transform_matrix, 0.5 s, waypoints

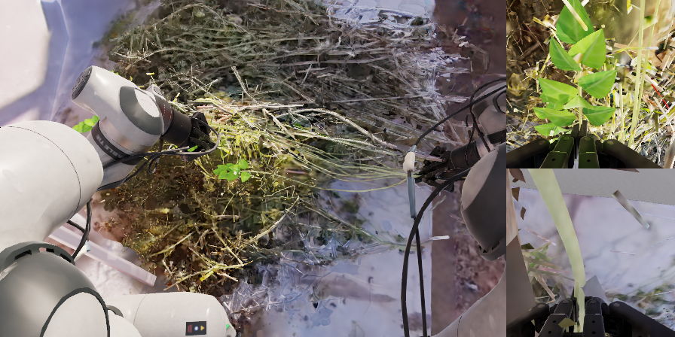R 500 -296 90, -7 57 -82, -99 -12 0, 10. L 431 266 235, 23 -41 -88, 96 -7 28, 5. Camera 65 -4 915, 42 19 -89, 22 -97 -11
right matrix: 0.099 -0.993 -0.070 0.500 -0.816 -0.121 0.566 -0.296 -0.570 0.001 -0.822 0.090; gripper: 0.010
left matrix: 0.175 0.958 0.226 0.431 0.908 -0.068 -0.413 0.266 -0.380 0.278 -0.882 0.235; gripper: 0.005

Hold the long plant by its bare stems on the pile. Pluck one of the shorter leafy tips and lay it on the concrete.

right matrix: 0.099 -0.993 -0.069 0.501 -0.816 -0.121 0.565 -0.296 -0.569 0.001 -0.822 0.090; gripper: 0.000
left matrix: 0.174 0.958 0.228 0.430 0.909 -0.067 -0.411 0.251 -0.378 0.279 -0.883 0.236
